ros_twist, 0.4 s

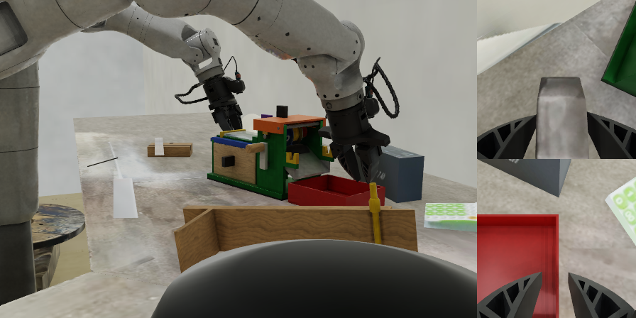R 615 -273 76, 40 13 -91, 30 -95 0, 24. L 565 241 88, 30 -30 -91, -71 -70 0, 53. Camera 49 -1060 294, 37 91 -19, 93 -37 0

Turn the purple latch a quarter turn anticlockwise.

right_twist: {linear: {x: 0.000, y: 0.000, z: 0.000}, angular: {x: 0.00, y: 0.00, z: 0.00}}
right_gripper: {position: 0.025}
left_twist: {linear: {x: -0.009, y: 0.007, z: 0.052}, angular: {x: 0.00, y: 0.01, z: 0.00}}
left_gripper: {position: 0.056}
